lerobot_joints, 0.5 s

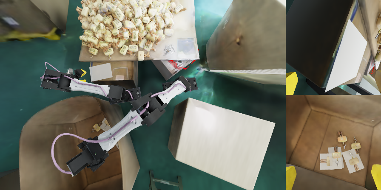R joints 118 141 129 -36 0 0, -297 384 256, -31 59 -74, 89 46 0, 93. L joints 70 167 124 -83 38 48, 226 500 30, 43 -64 -64, 37 -52 77, 94. Camera -115 23 866, 14 5 -99, -16 -98 -8
{"right_j1.pos": 117.8, "right_j2.pos": 140.8, "right_j3.pos": 128.9, "right_j4.pos": -36.1, "right_j5.pos": 0.3, "right_j6.pos": 0.2, "right_grip.pos": 99, "left_j1.pos": 69.8, "left_j2.pos": 167.1, "left_j3.pos": 124.3, "left_j4.pos": -82.5, "left_j5.pos": 38.3, "left_j6.pos": 47.8, "left_grip.pos": 99}

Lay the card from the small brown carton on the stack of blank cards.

{"right_j1.pos": 118.3, "right_j2.pos": 140.8, "right_j3.pos": 129.5, "right_j4.pos": -35.2, "right_j5.pos": 0.3, "right_j6.pos": 0.0, "right_grip.pos": 100, "left_j1.pos": 69.8, "left_j2.pos": 167.1, "left_j3.pos": 124.3, "left_j4.pos": -82.5, "left_j5.pos": 38.1, "left_j6.pos": 47.8, "left_grip.pos": 100}
